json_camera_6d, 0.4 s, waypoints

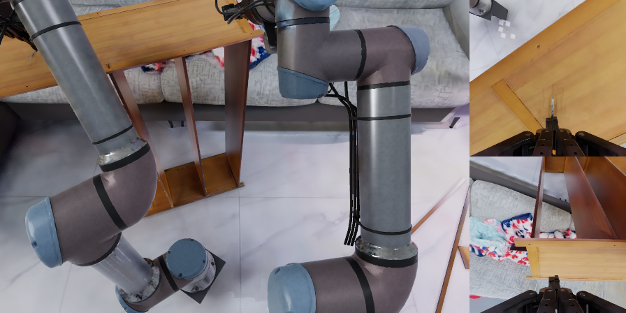R 14 -319 651, -30 -30 90, -93 32 -20, 0. L -457 -261 680, 6 18 98, -97 -20 10, 2. Camera 1479, 2 -49 -87
{"right": {"position": [0.014, -0.319, 0.651], "rotation": [0.225, 0.899, 0.376, -0.926, 0.317, -0.203], "gripper": 0.000}, "left": {"position": [-0.457, -0.261, 0.680], "rotation": [-0.218, 0.963, -0.160, -0.974, -0.204, 0.101], "gripper": 0.002}}

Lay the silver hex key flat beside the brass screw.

{"right": {"position": [0.014, -0.319, 0.651], "rotation": [0.226, 0.899, 0.376, -0.927, 0.317, -0.201], "gripper": 0.000}, "left": {"position": [-0.315, -0.262, 0.698], "rotation": [-0.357, 0.925, -0.134, -0.928, -0.333, 0.169], "gripper": 0.000}}
